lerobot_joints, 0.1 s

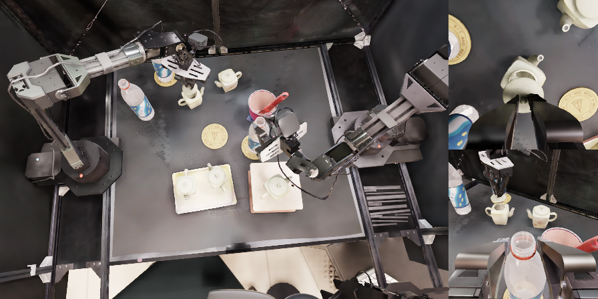R joints 30 2 32 -72 79 122, 24 -94 217, 81 45 -36, 49 -87 1, 33. L joints 31 14 5 1 69 -32, 221 111 126, 0 0 -100, -51 -86 0, 8. Camera -273 28 933, 30 -2 -95, -10 -100 -1
{"right_j1.pos": 30.0, "right_j2.pos": 1.8, "right_j3.pos": 32.5, "right_j4.pos": -72.4, "right_j5.pos": 79.1, "right_j6.pos": 121.9, "right_grip.pos": 62, "left_j1.pos": 30.8, "left_j2.pos": 14.1, "left_j3.pos": 5.0, "left_j4.pos": 1.3, "left_j5.pos": 68.8, "left_j6.pos": -32.1, "left_grip.pos": 15}

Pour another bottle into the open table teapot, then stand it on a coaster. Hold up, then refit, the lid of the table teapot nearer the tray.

{"right_j1.pos": 30.0, "right_j2.pos": 1.8, "right_j3.pos": 32.5, "right_j4.pos": -72.5, "right_j5.pos": 79.0, "right_j6.pos": 121.9, "right_grip.pos": 0, "left_j1.pos": 30.8, "left_j2.pos": 14.1, "left_j3.pos": 5.0, "left_j4.pos": 1.3, "left_j5.pos": 68.8, "left_j6.pos": -32.1, "left_grip.pos": 0}
